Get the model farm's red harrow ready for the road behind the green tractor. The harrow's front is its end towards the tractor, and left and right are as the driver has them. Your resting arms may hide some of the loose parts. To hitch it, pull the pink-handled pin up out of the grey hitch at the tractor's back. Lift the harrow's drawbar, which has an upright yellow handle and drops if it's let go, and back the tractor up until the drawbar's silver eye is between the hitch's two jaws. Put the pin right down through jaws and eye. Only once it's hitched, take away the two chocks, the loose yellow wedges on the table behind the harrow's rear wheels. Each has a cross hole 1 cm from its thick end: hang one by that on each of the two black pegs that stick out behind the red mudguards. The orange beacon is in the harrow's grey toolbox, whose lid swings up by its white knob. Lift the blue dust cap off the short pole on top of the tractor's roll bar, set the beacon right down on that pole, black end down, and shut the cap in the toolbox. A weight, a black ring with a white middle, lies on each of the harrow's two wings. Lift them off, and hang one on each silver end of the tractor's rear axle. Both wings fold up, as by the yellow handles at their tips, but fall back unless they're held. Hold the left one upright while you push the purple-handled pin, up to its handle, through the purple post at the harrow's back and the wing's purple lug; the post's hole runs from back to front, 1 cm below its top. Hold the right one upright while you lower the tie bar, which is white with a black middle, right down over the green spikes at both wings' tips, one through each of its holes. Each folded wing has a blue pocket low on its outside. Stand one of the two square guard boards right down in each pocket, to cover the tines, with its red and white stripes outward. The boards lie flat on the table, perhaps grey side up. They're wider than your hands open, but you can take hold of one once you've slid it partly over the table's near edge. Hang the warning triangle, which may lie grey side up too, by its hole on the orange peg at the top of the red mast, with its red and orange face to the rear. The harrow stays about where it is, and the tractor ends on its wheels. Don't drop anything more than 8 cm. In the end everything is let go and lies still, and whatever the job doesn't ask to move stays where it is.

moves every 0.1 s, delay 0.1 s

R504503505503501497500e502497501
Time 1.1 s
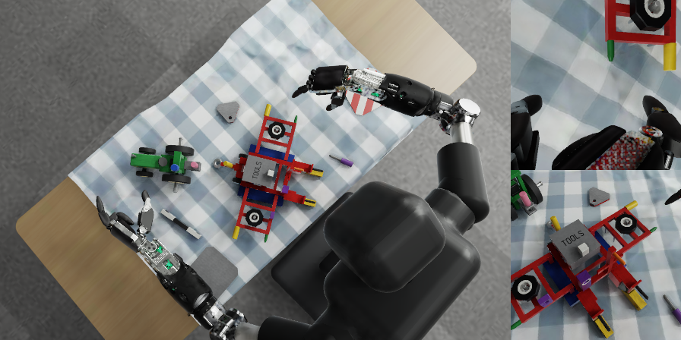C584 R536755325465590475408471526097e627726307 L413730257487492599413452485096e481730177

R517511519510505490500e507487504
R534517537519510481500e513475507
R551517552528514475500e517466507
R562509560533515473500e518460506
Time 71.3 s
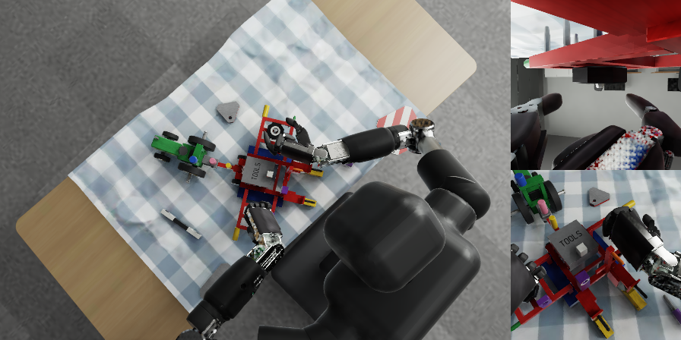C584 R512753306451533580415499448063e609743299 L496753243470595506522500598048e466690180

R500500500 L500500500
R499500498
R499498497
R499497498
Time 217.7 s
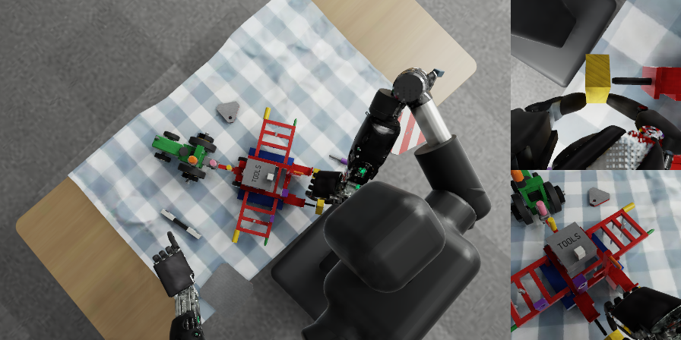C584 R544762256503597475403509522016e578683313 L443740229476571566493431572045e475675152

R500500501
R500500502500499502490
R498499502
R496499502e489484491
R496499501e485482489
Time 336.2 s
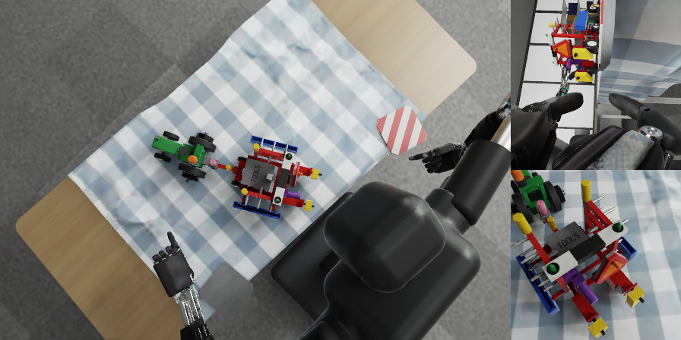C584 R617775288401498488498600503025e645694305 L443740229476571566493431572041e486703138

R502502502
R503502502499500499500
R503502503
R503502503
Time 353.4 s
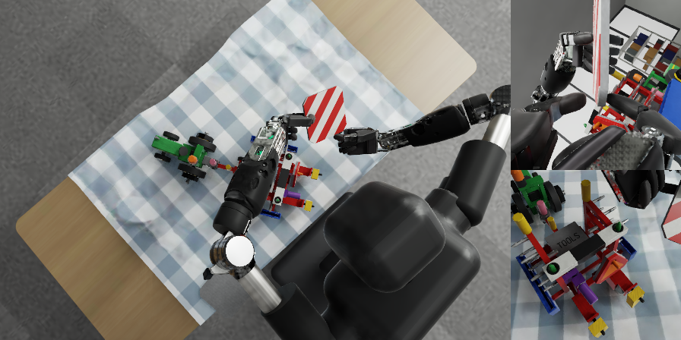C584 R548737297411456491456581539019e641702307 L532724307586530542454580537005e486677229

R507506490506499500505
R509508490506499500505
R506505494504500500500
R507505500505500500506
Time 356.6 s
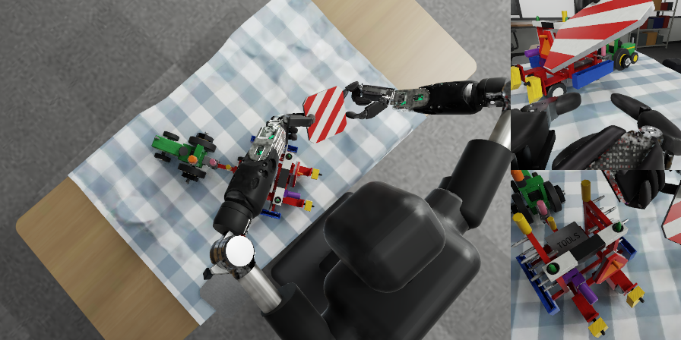C584 R557744319410511457457498590030e640690308 L532724307586530542454580537005e486677229

R496496511513500498505
R496496512514499497505
R495497513516499496505
R496496510512500498500
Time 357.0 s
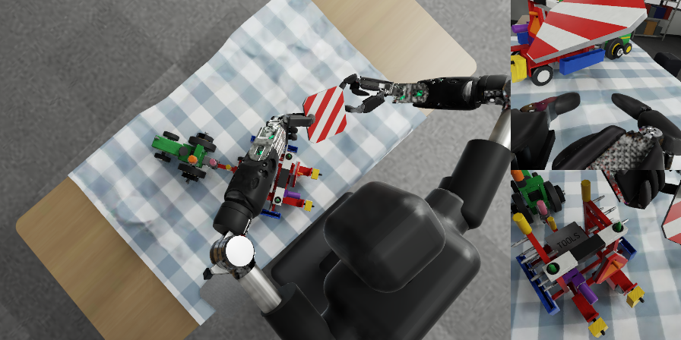C584 R556744324412524460455481587032e640690309 L532724307586530542454580537005e486677229

R497496509512499498505
R497497510515499497505
R497497509512500498500
R497497508512499497500
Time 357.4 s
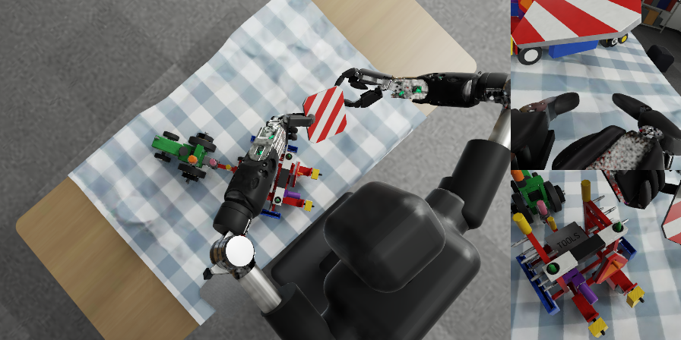C584 R554743328413534465454467582033e639689309 L532724307586530542454580537005e486677229

R497497508514499497500
R497496507512500498500
R497497507512499497505
R498497507513499497505
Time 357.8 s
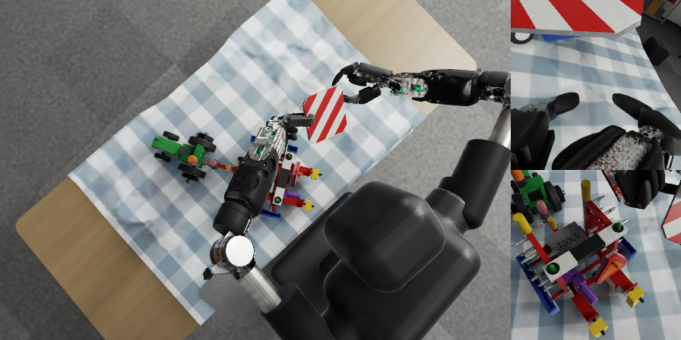C584 R553743331415544470451455575034e639689309 L532724307586530542454580537005e486677229

R498496507513499497505
R498497506513499497505
R498497506512499498505
R498498505511499498500
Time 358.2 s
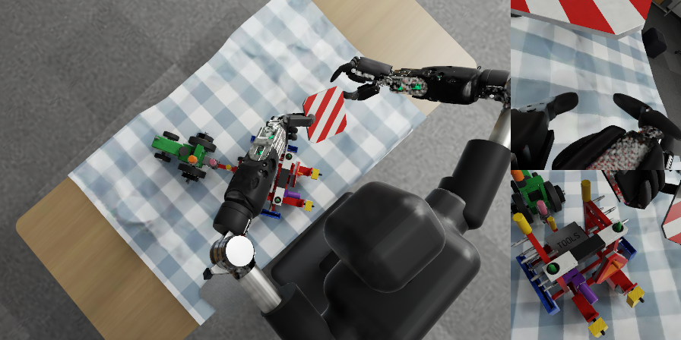C584 R552742333418552478448445565036e639688309 L532724307586530542454580537005e486677229

R499498504508500498500
R499498503508500498500
R499498503510499497500
R499498503511499497500
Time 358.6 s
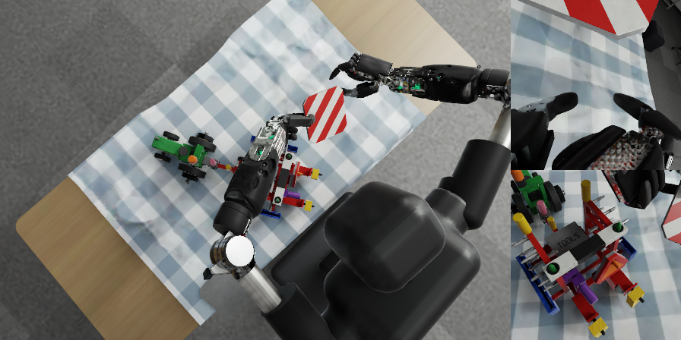C584 R552742335419557485445438557036e638688309 L532724307586530542454580537005e486677229

R499498502509499498500
R499499502510499497505
R499499503513499496505
R499498503512499497505
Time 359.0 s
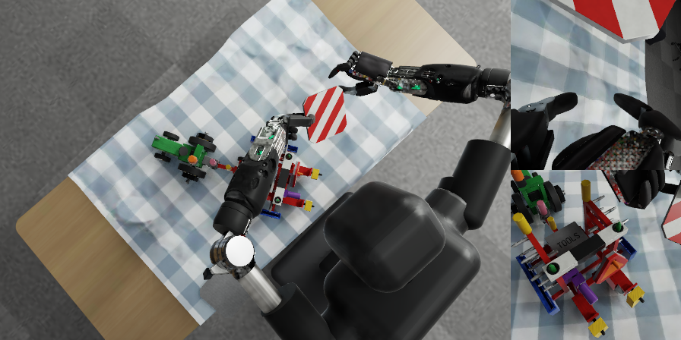C584 R551741336422563493442433546037e638687309 L532724307586530542454580537005e486677229

R499498503515499496505
R499498503518499495505
R499498502519498495505
R499498501519498495505
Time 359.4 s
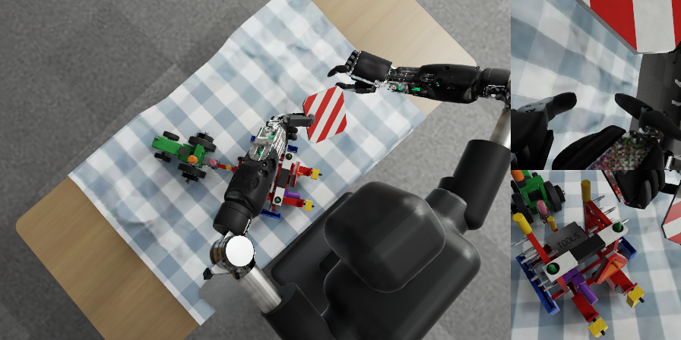C584 R551741337427567508437428528039e638687309 L532724307586530542454580537005e486677229

R499498501518499495505
R500498501518499495505
R500499500511499497500
R500499499503499499500
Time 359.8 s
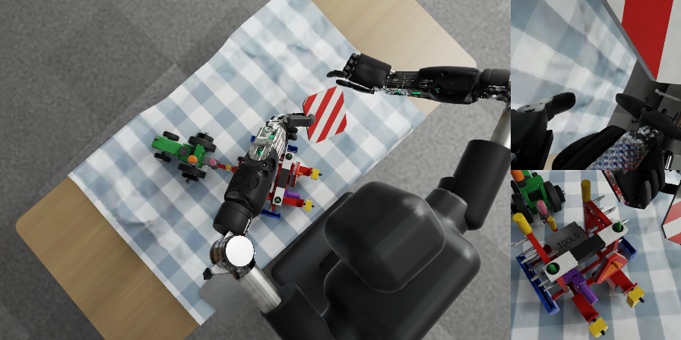C584 R551741338431568524431428509041e638686309 L532724307586530542454580537005e486676229

hold
hold
L495494488502505503500
L490488475503510507500
L490489481502507505500
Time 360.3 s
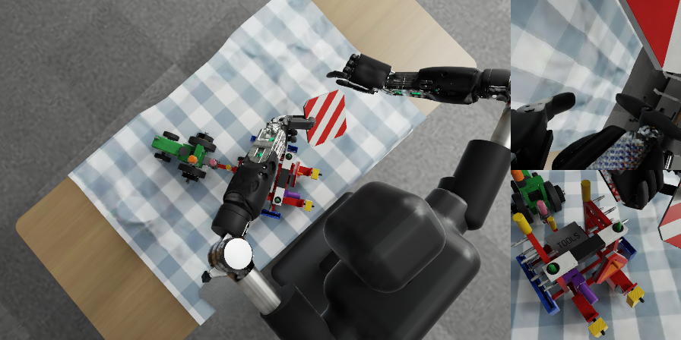C584 R551741338431568524431428508041e638686309 L531723304587532538453578542005e485675227

L490490481502507504500
L489489473502510506500
L487487473503509506500e496473480
L487487472503510506500e499471480
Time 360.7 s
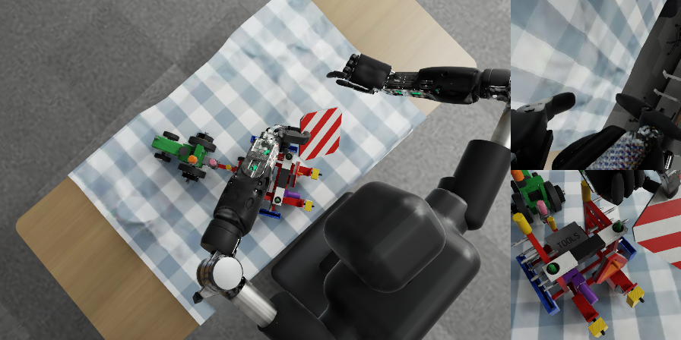C584 R551741338431568524431428507041e638686309 L527718292589537526454573551005e480668218

L485486470503511508500
L486487473503509507500
L486488472503509506500
L485488470503511506500e501478475
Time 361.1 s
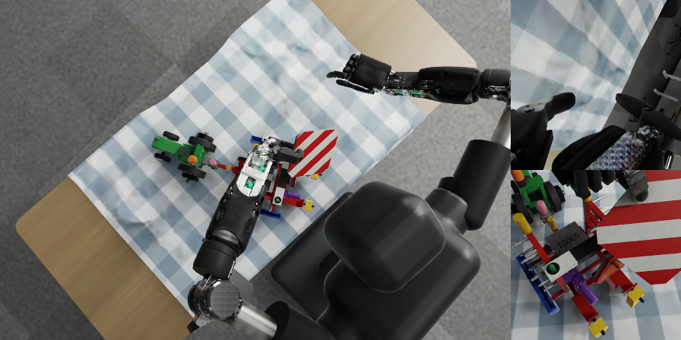C584 R551741338431568524431428507041e638686309 L522713282588545515456566561005e479660211

L485489471503510506500e503477476
L485489471503509507500
L485490470503510507500
L484490470504510507500
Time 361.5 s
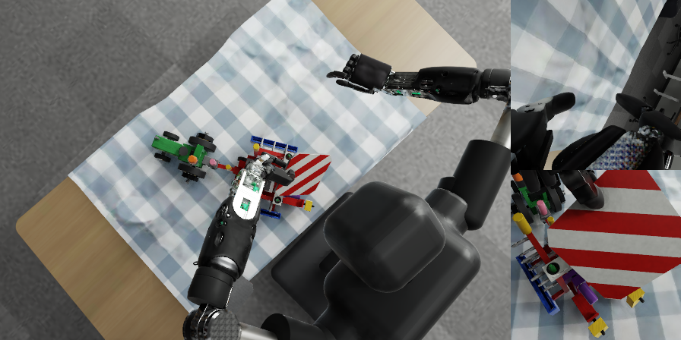C584 R551741338431568524431428507041e638686309 L517709270585553503460560570005e479653200

L483492469504509506500
L482493469504509505500
L482494469503509506500
L488496480502505504500
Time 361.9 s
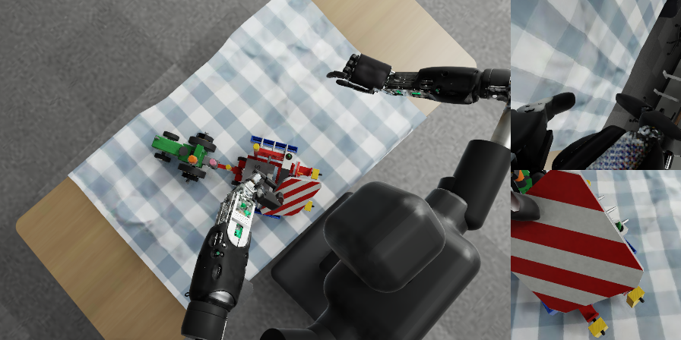C584 R551741338431568524431428507041e638686309 L510706257579561494466552578005e479650188

L488499481503504503500
L483502474504507505500
L479502470505507506500
L487501482503504503500
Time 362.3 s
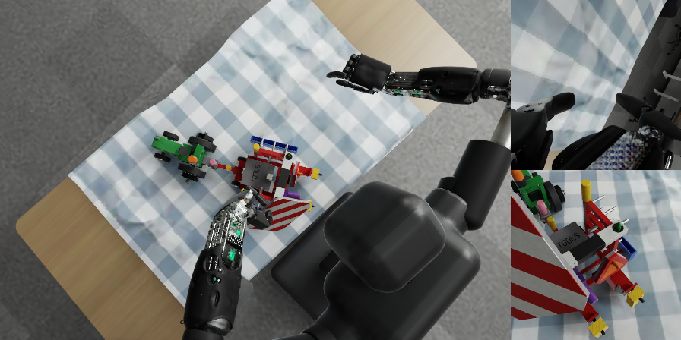C584 R551741338431568524431428507041e638686309 L503706247573567489470546584005e478650178

L489504485504506505500
L486508480507511510500
L488509483508512511500
L493510490508512511500
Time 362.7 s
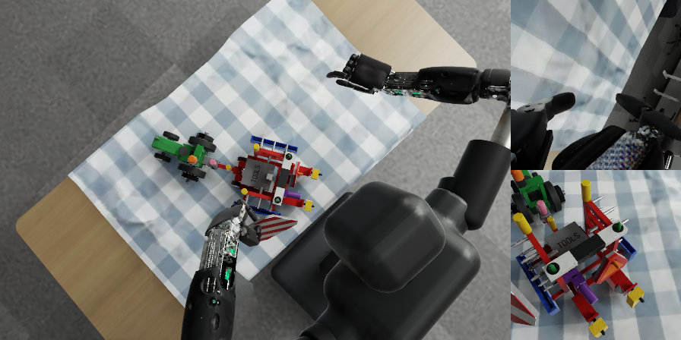C584 R551741338431568524431428507041e638686309 L498709240563576486477536591005e479652169

L497511496508512512500
L499511500508512512500
L502511503507512512500
L504512505507512512500
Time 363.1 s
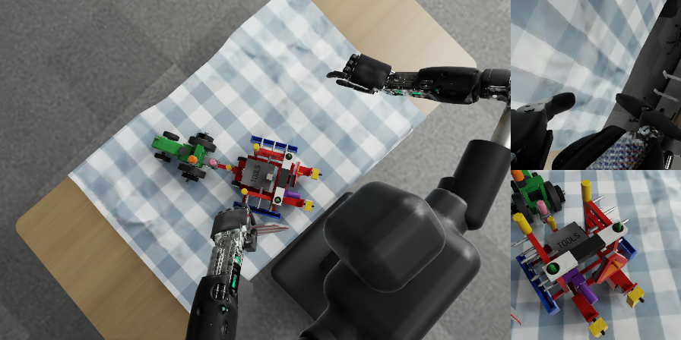C584 R551741338431568524431428507042e638686309 L496713239546588486489521597005e479652167

L505513508508512512500
L506513509507512512500
L506514509507512512500
L506514509507512512500
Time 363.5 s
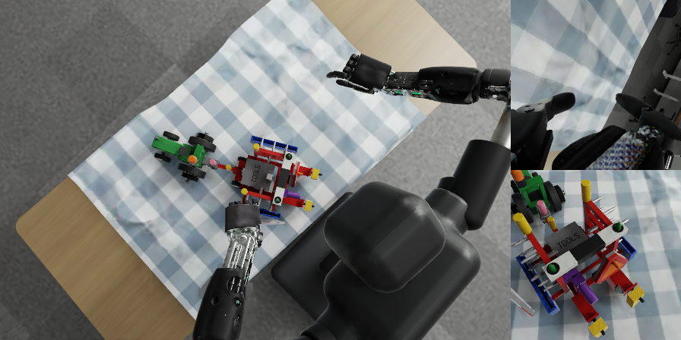C584 R551741338431568524431428507042e638686309 L498718243526596491504508600005e479651172

L506514507506511511500
L506512506505509510500
L504510505504507507500
L503509503502505504500e496504508
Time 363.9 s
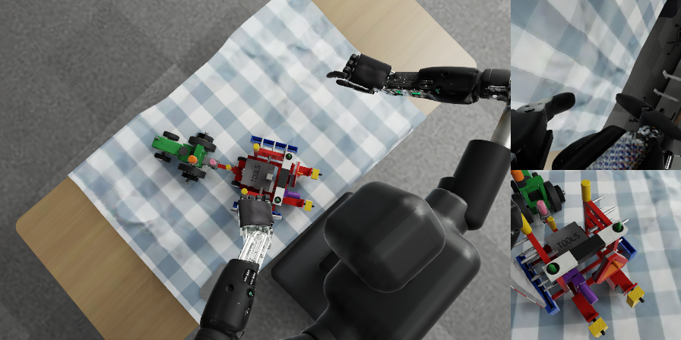C584 R551741338431568524431428507042e638686309 L500722246510600499518500598005e479649178

L501509501501503503500e496505505
L502508500501502502500
L502507501501502502500
L501507501501502502500
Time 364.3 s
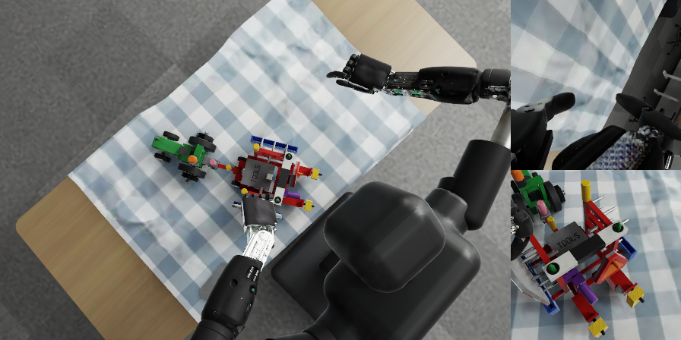C584 R551741338431568524431428507042e638686309 L501726248504600501523498597005e478650181

L501508501501502502500
L501506500
L500503499
hold
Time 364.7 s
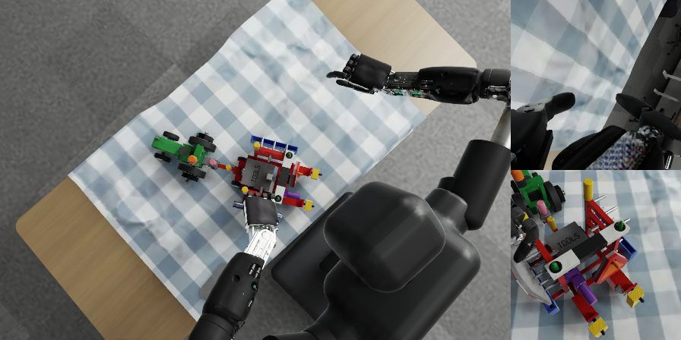C584 R551741338431568524431428507042e638686309 L501727248503600502525497597005e478651183

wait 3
L501507499
L501512500
L501514499
L500512499
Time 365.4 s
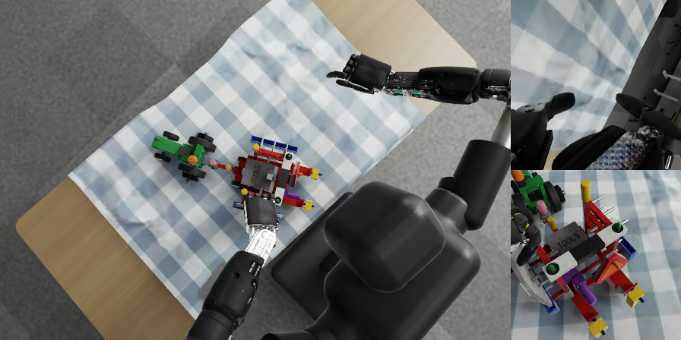C584 R551741338431568524431428507042e638686309 L501730248503600503525497597005e477651185

L500510500
L500506500
L500505500
L500505500
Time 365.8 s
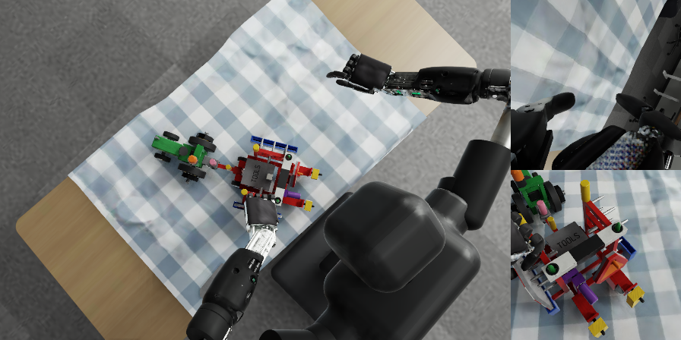C584 R551741338431568524431428507042e638686309 L501734248503600502525497597005e477653187

L500507500
L500507499
L500506499
L500504500
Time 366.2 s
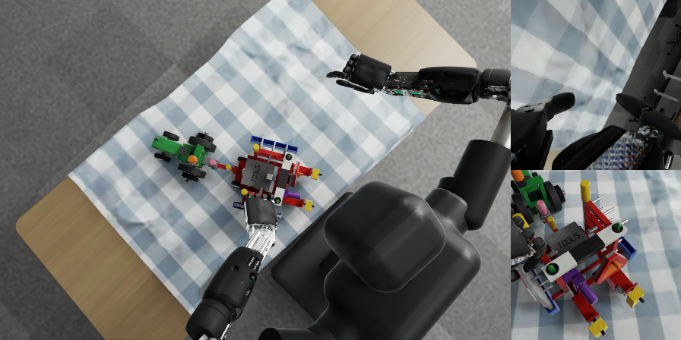C584 R551741338431568524431428507042e638686309 L501736248503600503525497597005e476654189

L500502500e497505499
Le497504498
hold
hold
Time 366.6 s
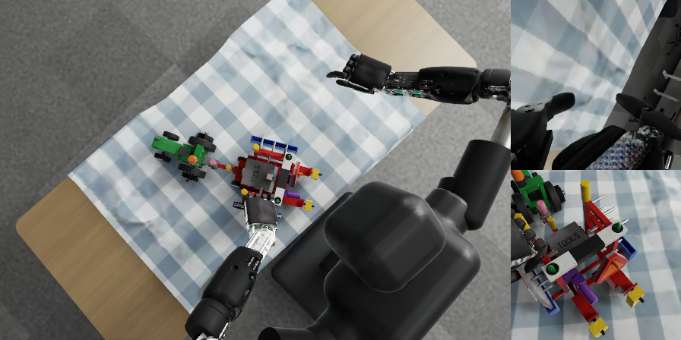C584 R551741338431568524431428507042e638686309 L501736248503600502525497597005e475655189

hold
L500501500500500500521
L500501500500500500521
L500501499500500500512
hold
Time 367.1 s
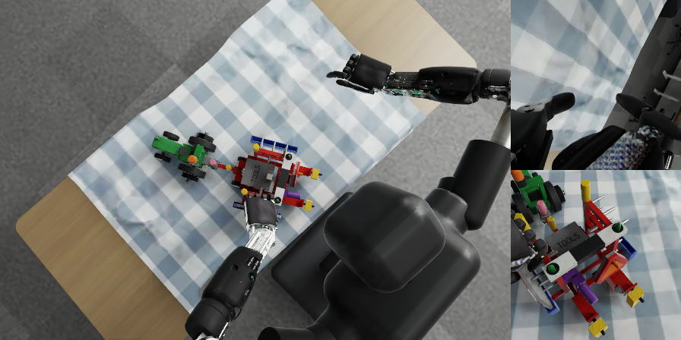C584 R551741338431568524431428507042e638686309 L501737248503600502525497597014e475655189

hold
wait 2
L500491500
L500483500
L502478500499498496500
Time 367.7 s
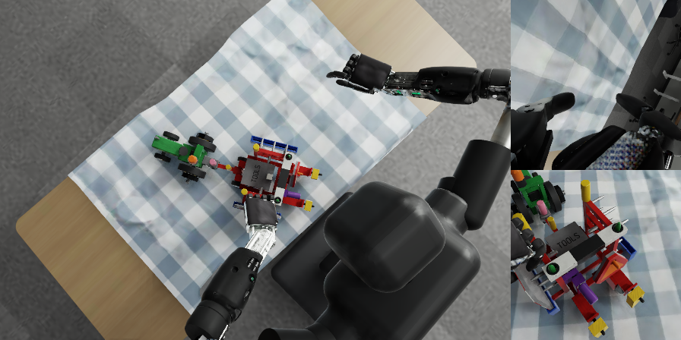C584 R551741338431568524431428507042e638686309 L501734247503600502525498597015e476654186

L505478499497495492500
L507483499496493489500
L509488499495492486500
L510492498494491484500
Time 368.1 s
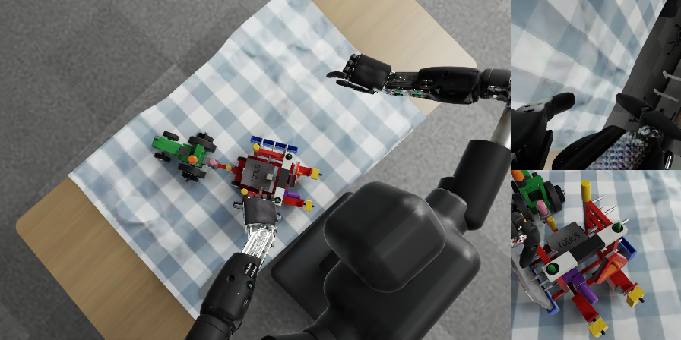C584 R551741338431568524431428507042e638686309 L504728246516599497517500599015e476653182

L511494497494491484500e494511492
L511495497494491484500e494511493
L510495496493490483500
L510495496493491484505
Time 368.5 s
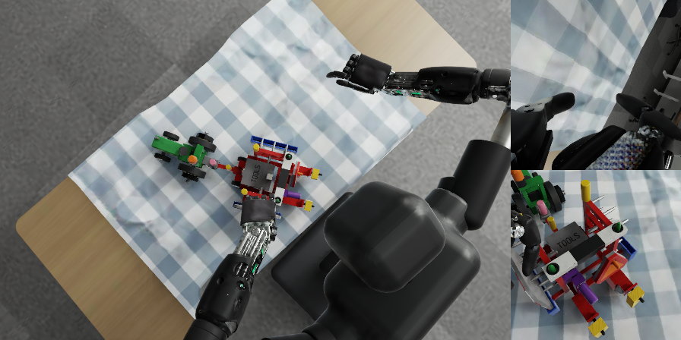C584 R551741338431568524431428507042e638686309 L509725245540591491504508600015e474657179

L510495497494491484505
L510496497494491484500
L510496497493491484500
L510496496494491484500
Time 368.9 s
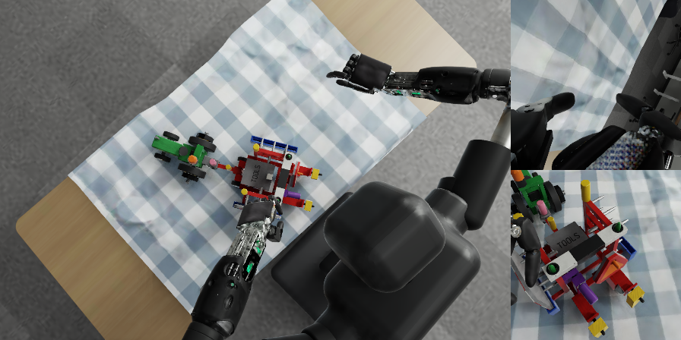C584 R551741338431568524431428507042e638686309 L513723243561578490493518598017e473659177

L510496496494490484500
L510496496494490484500
L509497496495491484500
L509497495496490483505e496513489
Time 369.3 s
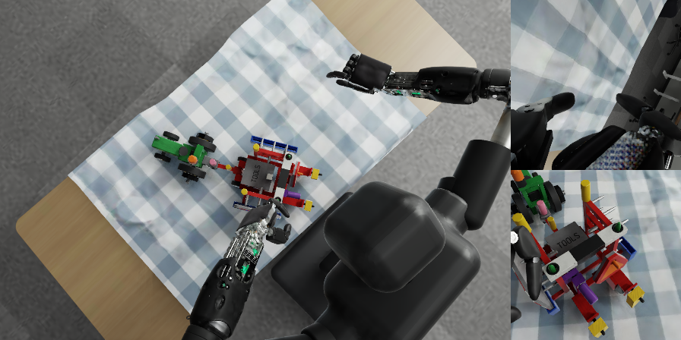C584 R551741338431568524431428507042e638686309 L517722242579561494485529595017e472662175

L509497494495490483505e497513488
L508498494495489483500
L508498494496489484500
L507498493497489484500
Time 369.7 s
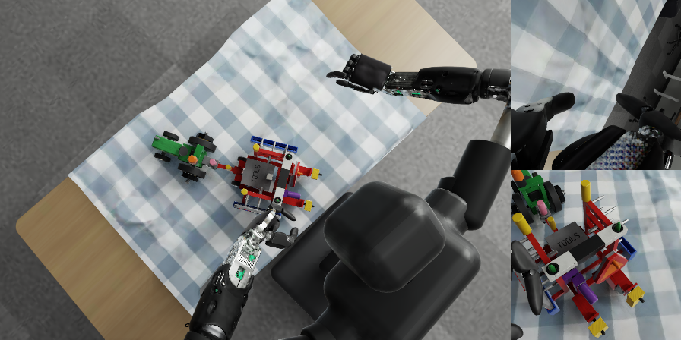C584 R551741338431568524431428507042e638686309 L521720240592539504479540589018e471666171

L507498493497489484500
L506499493497489484505
L506499493497489484505
L505499492497488484500
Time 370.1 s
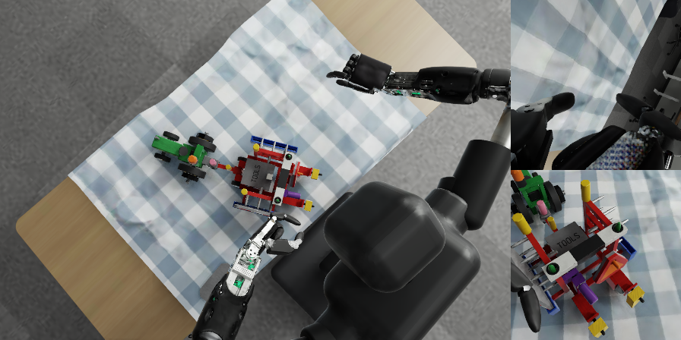C584 R551741338431568524431428507042e638686309 L524719237597517518476549584020e472668166

L505499492498488484500
L504500492499489486500
L503500493499490488500
L503500494498491490500
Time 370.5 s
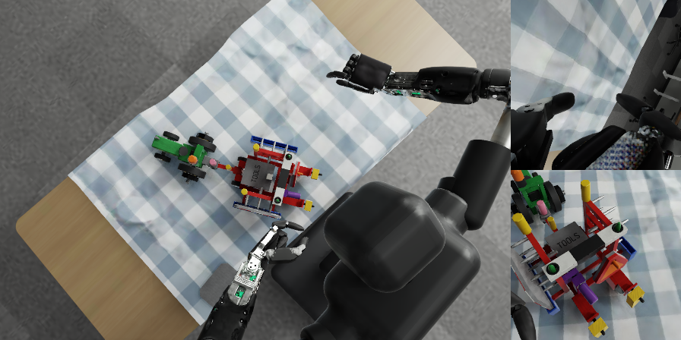C584 R551741338431568524431428507042e638686309 L526719234594497533474556579020e473670162

L502501494499492491505
L502500494500492490505
L502500494499491490500
L501501496499495494500
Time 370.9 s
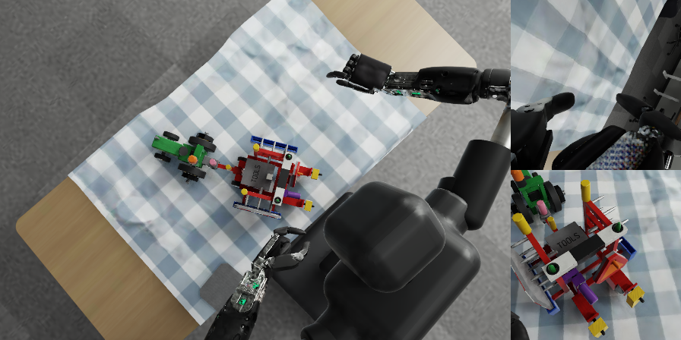C584 R551741338431568524431428507042e638686309 L527719232588485545473560575022e473671159

hold
hold
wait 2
L501500497500494494500
L502500493500488488500
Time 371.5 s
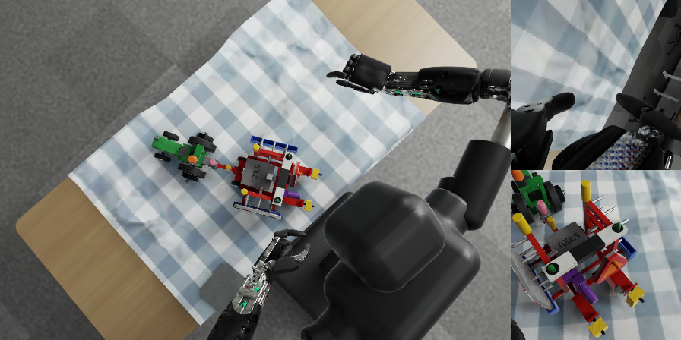C584 R551741338431568524431428507042e638686309 L527719231585480548472562574022e474671158

L503502489499486486500
L502503488499485486500
L501503488498485486505
L500504487498485486505
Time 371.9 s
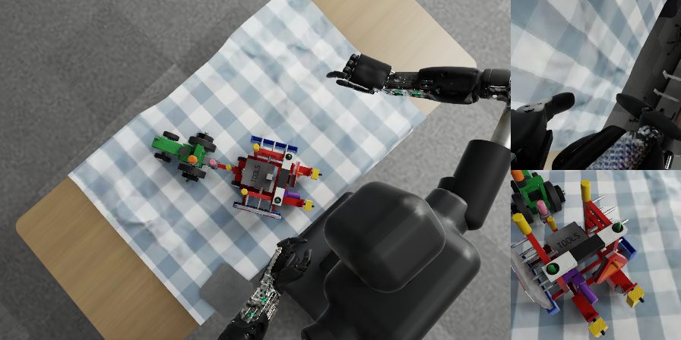C584 R551741338431568524431428507042e638686309 L528719227568465564470567568022e474673157

L500505487498485487505
L500505487498485487500
L499506486498485487500
L499507485497485487500
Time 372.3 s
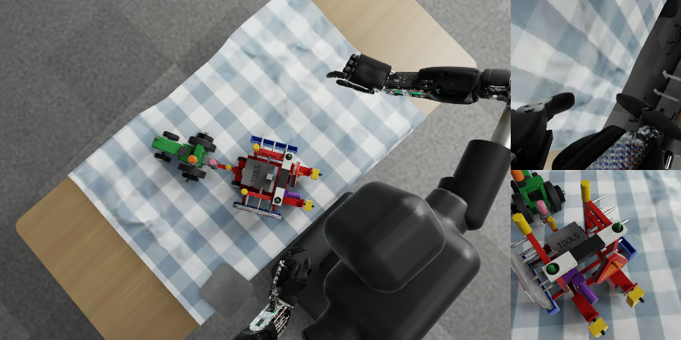C584 R551741338431568524431428507042e638686309 L527721222545455578469574560024e473677156

L499508484497484488505e503518489
L498508484497483488505
L497509484497483488500
L496510483497484489500
